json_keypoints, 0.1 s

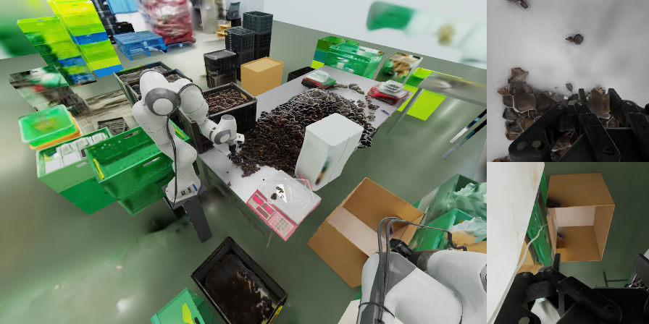R 345 -440 399, 48 2 -88, 0 100 2, 87. L 322 482 80, 1 0 -100, -12 99 0, 32. Camera -131 -254 994, 40 54 -74, 80 -60 0
{"right": {"points": [287.7, -442.5, 504.6, 345.0, -493.3, 397.8, 344.7, -386.2, 400.5]}, "left": {"points": [321.0, 482.4, 200.0, 319.4, 508.0, 79.9, 325.5, 456.2, 80.1]}}

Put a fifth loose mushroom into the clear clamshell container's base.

{"right": {"points": [287.6, -442.5, 504.6, 345.0, -491.6, 397.9, 344.7, -388.0, 400.4]}, "left": {"points": [321.3, 482.3, 200.2, 319.7, 507.9, 80.1, 325.7, 455.9, 80.4]}}
